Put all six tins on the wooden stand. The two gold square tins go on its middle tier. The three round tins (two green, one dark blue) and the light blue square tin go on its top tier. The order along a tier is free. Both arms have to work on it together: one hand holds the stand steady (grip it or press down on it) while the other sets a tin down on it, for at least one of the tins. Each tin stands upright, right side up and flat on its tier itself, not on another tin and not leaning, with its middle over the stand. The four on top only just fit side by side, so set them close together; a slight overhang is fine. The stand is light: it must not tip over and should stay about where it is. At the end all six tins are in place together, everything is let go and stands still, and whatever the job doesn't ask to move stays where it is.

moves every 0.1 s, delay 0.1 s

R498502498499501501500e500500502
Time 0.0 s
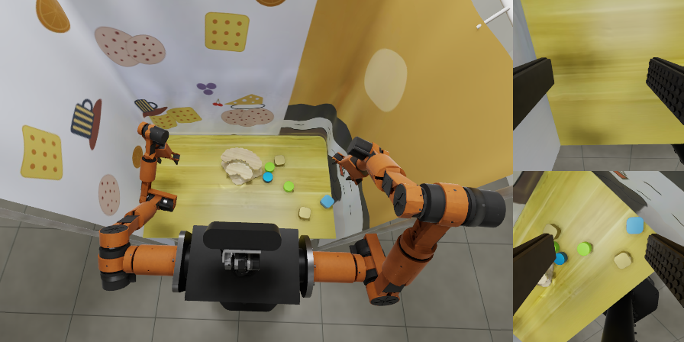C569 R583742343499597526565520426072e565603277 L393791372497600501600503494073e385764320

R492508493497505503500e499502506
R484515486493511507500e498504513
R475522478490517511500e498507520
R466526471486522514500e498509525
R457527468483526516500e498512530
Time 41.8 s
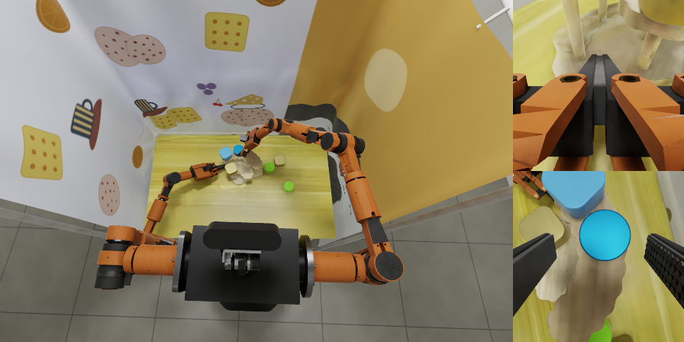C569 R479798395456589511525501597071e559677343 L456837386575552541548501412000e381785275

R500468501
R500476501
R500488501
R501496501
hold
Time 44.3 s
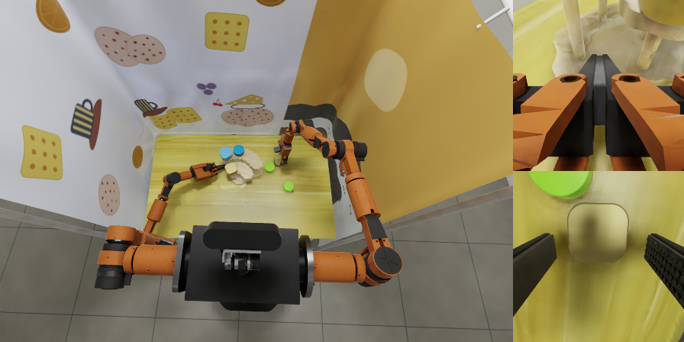C569 R533831395494600499487500599071e564696344 L456837386575552541548501412000e381785275

R499513499
R498513498
R498512499
R499511499
R499510499
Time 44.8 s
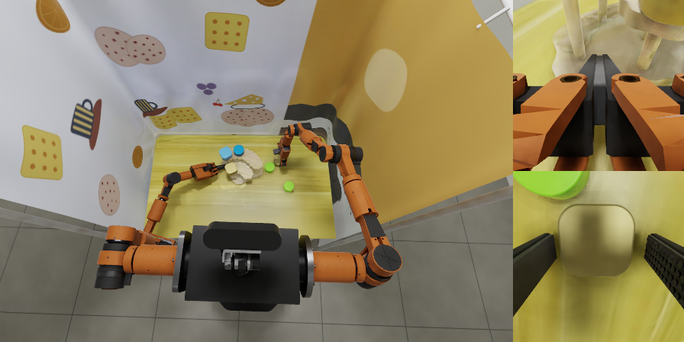C569 R533837395494600499488500599071e563702344 L456837386575552541548501412000e381785275

R499506499500500500460
R500502499500500500460
R500501500500500500460
R500500500500500500460
R500500499500500500460
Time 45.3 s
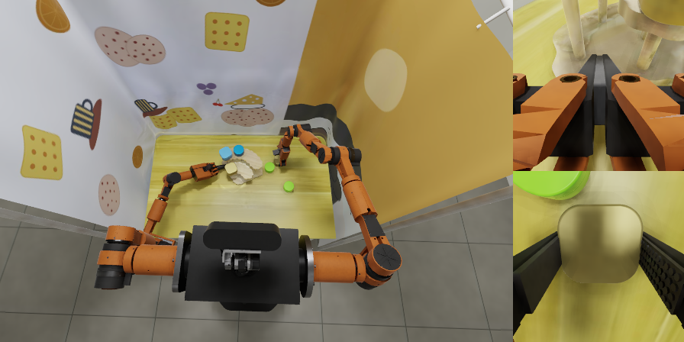C569 R532839395494600499487501599057e563704343 L456837386575552541548501412000e381785275

R500500500500500500460
R500491500
R500482500
R498467500500498500490
R495456498500495500490
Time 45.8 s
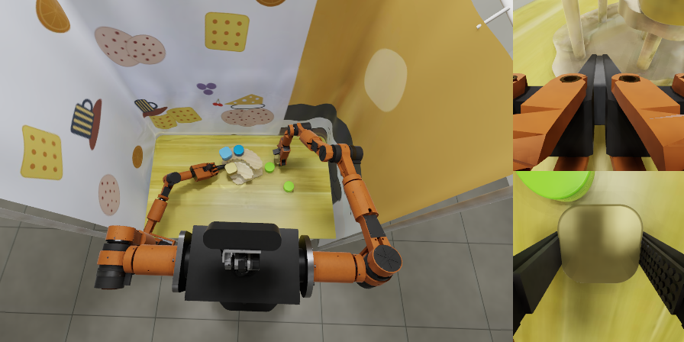C569 R532834394494600498486501599057e563699344 L456837386575552541548501412000e381785275

R488452495501489500490
R482453491501485500490
R473458487500483500490e493465495
R469463483500483500490e490471493
R468469481500485500490
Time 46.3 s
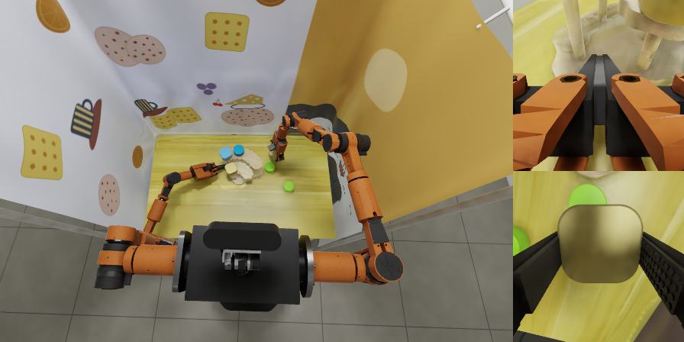C569 R522812390494600497464500593057e560678343 L456837386575552541548501412000e381785275

R469471483500486500490
R475478487500491500490
R482484490500497500490
R491491495
R498497499
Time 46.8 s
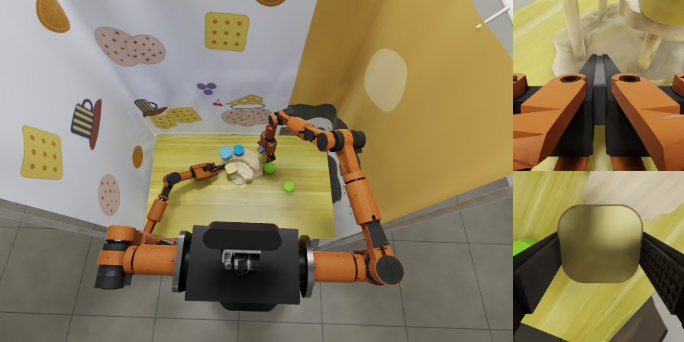C569 R509800383494600496449500586057e553670339 L456837386575552541548501412000e381785275

hold
hold
R485504488500497500490e493503498
R451509462500491500490e476510494
R425511441500486500490e464515489
R436508449500487501490e469514490
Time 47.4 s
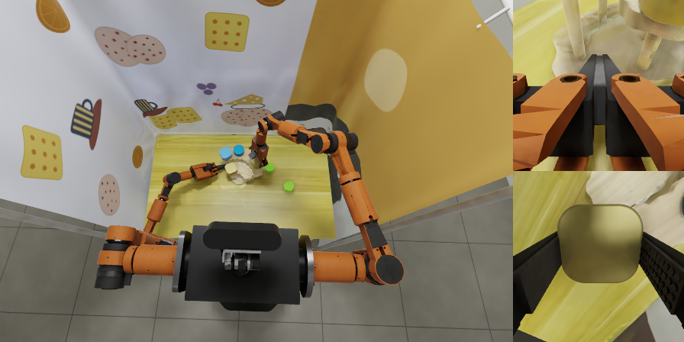C569 R496802373495600496442501582057e548670338 L456837386575552541548501412000e381785275

R471503476500494501490e486507495
R495501495
hold
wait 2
R501505501
R501510502
